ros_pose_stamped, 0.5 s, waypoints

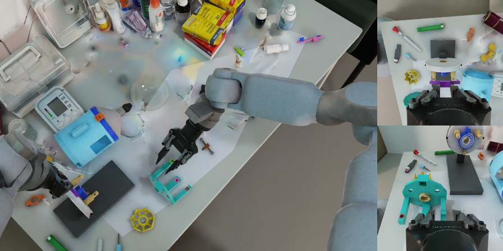R 441 -119 52, -7 74 -67, 99 10 1, 36. L 487 102 246, 2 -17 -98, 99 12 0, 22. Camera 126 24 1280, 28 -21 -94, -59 -81 0
right_pose: {position: {x: 0.4412, y: -0.1185, z: 0.0521}, orientation: {x: -0.612, y: -0.678, z: -0.274, w: 0.300}}
right_gripper: {position: 0.0363}
left_pose: {position: {x: 0.4871, y: 0.1017, z: 0.2461}, orientation: {x: 0.660, y: 0.746, z: -0.057, w: 0.066}}
left_gripper: {position: 0.0215}

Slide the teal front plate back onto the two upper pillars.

right_pose: {position: {x: 0.4389, y: -0.1126, z: 0.0443}, orientation: {x: -0.614, y: -0.679, z: -0.271, w: 0.298}}
right_gripper: {position: 0.0000}
left_pose: {position: {x: 0.4874, y: 0.1016, z: 0.2461}, orientation: {x: 0.661, y: 0.745, z: -0.058, w: 0.066}}
left_gripper: {position: 0.0000}
